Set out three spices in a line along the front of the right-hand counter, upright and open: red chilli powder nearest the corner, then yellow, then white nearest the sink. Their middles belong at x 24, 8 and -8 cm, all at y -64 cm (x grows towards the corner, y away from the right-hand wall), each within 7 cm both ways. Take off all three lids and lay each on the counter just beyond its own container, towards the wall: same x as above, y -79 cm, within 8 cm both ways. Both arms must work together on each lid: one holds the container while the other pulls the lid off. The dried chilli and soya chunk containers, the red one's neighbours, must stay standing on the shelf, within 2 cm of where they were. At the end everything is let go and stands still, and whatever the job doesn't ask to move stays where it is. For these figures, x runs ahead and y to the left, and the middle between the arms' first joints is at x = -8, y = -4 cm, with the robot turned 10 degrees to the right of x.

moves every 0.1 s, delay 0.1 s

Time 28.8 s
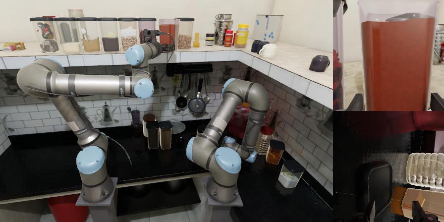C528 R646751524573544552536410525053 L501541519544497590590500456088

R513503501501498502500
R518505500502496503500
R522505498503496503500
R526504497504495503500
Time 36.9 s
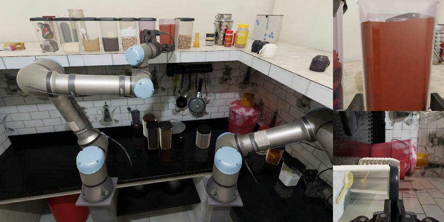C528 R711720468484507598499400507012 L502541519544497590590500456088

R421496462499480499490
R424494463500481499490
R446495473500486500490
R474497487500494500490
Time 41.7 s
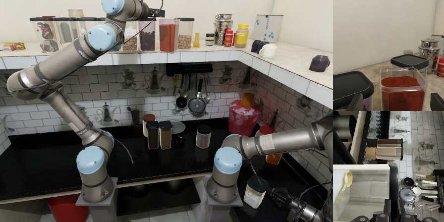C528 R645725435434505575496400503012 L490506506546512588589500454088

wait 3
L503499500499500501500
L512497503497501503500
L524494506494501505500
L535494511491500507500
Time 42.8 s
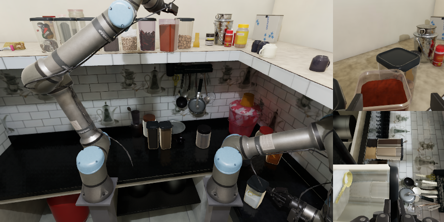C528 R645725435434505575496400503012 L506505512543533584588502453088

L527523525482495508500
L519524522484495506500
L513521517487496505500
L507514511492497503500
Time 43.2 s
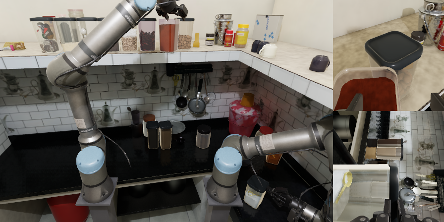C528 R645725435434505575496400503012 L515513521535554576591500458088

L503506505496498502500
L501502501
hold
hold
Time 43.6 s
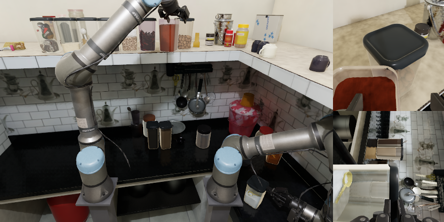C528 R645725435434505575496400503012 L516515523532559574592500461088

hold
hold
L500500500501501499460
L500500501501501499460
L500499500501501499460
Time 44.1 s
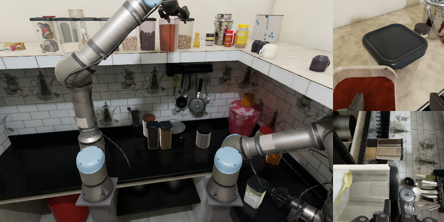C528 R645725435434505575496400503012 L516515522532559574592500460078

L499499500500500500460
L500500500500500500460
L500500500500500500460
L501500500500500500470
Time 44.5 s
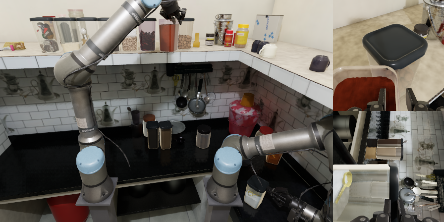C528 R645725435434505575496400503012 L516515522533559574592500460023

L501500500500500500485
L500500500500500500495
L500500500
L500495499501500502500
L499489498501500503496
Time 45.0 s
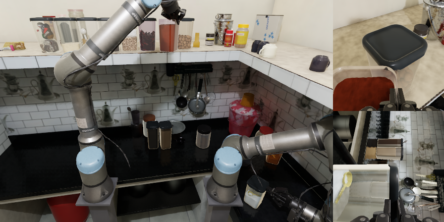C528 R645725435434505575496400503012 L516515522532559574592500460004

L499484497502500504496
L498484498502500503496
L499490499
L499496500
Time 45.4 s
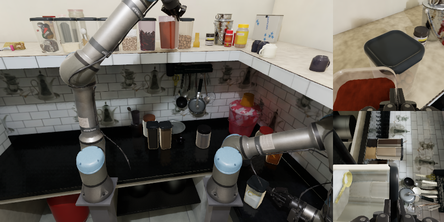C528 R645725435434505575496400503012 L516510522530558575591505460004

hold
hold
L499498500
L499498500
hold
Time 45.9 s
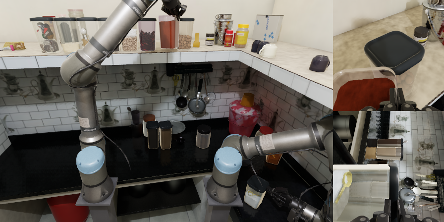C528 R645725435434505575496400503012 L516510522530558576591505460004

hold
hold
L507499480499508501496
L521500435499524502496
L529502395498539502496
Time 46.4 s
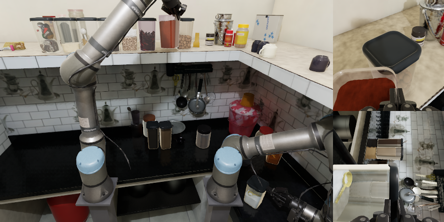C528 R645725435434505575496400503012 L518510517534559573589506454004

L521503402499537502496
L508501449500520501496
L502501487500505500496
hold
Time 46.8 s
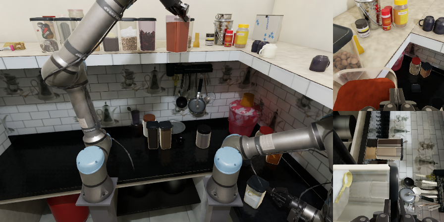C528 R645725435434505575496400503012 L524510489557560556566507425004

hold
hold
hold
L505504500500501501496
L516512499500503501496
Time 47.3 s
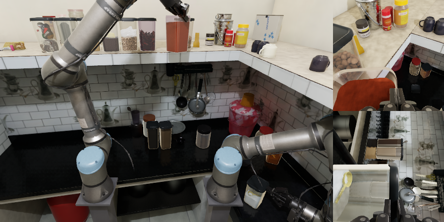C528 R645725435434505575496400503012 L524510489557560556566506426004

L533525499499505502496
L550540499498508503496
L563553499498511504496
L570566499498513504496
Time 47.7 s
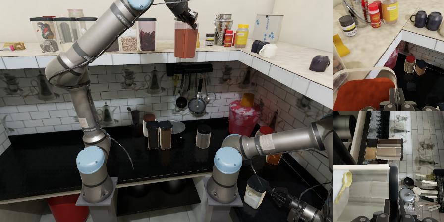C528 R645725435434505575496400503012 L538521489559563551560507421004

L574577500497515504496
L573587501497516504496
L570594502498518503496
L563599502498518502496
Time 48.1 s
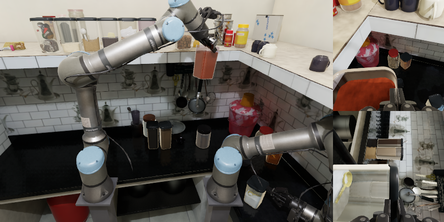C528 R645725435434505575496400503012 L565549489565567536544506410004

L554601503498519501496
L543601502499518501496
L532597501499518500496
L522590499499517499496
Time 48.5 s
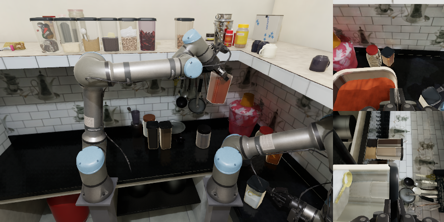C528 R645725435434505575496400503012 L584586490570569519521505402004

L514581499499515498496
L507570498500513497496
L502557498500511498496
L499541497500509498496
